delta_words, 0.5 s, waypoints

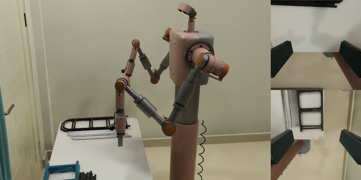R -72 726 2188, -27 96 -5, -10 2 100, 78. L -79 763 1359, -3 100 1, -12 -1 99, 78. Camera 1061, 0 34 94, 100 0 0

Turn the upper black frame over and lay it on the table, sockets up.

R left 59 down 44 near 32 tipnear 1 tipleft 2 close 43 L right 0
